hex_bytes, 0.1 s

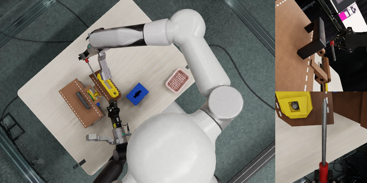R -248 1266 243, -42 90 -10, -80 -42 -42, 14. L -129 1299 30, -26 24 94, 44 -83 33, 5. Camera 1421, 0 100 6, 100 0 0

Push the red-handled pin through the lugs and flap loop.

7F98458257E47FD7DBFFF7FE80E8087F87FD804FFF
